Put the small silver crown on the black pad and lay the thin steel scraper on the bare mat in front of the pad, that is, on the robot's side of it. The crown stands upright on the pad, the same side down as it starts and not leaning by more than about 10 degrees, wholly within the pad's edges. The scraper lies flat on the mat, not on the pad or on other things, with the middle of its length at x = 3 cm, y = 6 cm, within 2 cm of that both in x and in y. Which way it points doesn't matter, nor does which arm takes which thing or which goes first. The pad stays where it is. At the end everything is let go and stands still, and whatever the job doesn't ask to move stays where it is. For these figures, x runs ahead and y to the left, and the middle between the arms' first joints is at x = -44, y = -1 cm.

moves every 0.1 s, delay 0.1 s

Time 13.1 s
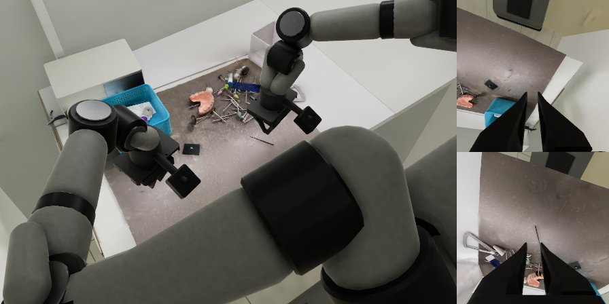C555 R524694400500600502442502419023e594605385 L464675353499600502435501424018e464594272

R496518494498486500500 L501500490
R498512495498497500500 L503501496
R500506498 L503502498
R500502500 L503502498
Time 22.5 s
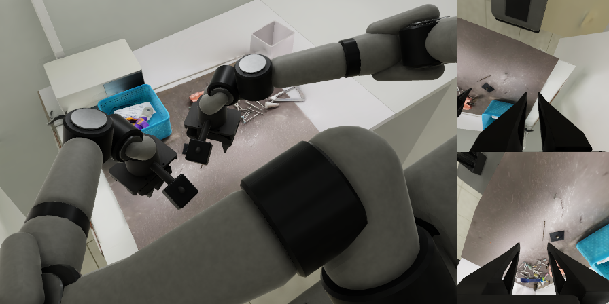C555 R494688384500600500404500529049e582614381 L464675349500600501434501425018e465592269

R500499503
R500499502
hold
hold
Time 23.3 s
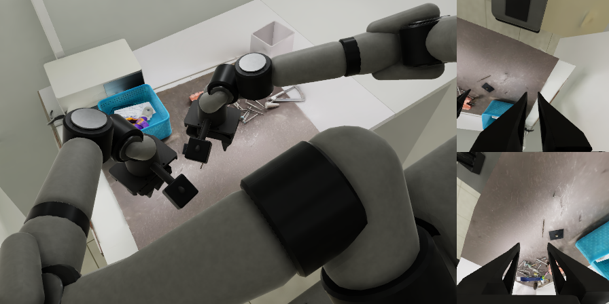C555 R493688385500600501404500529049e582614381 L464675349500600501434501425018e465592269

hold
hold
hold
hold
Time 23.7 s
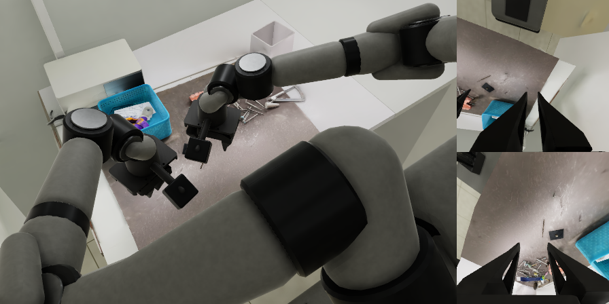C555 R493688385500600500404500529049e582613381 L464675349500600501434501425018e465592269

hold
hold
hold
hold
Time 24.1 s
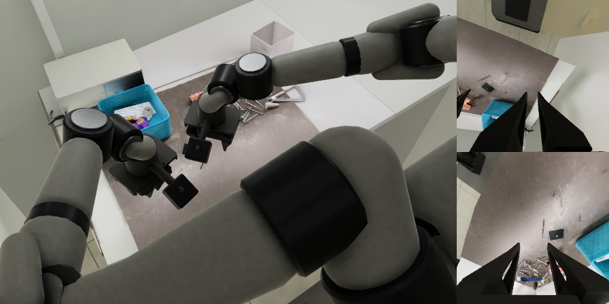C555 R494688385500600500404500530049e582613381 L464675349500600501434501425018e465592269

done
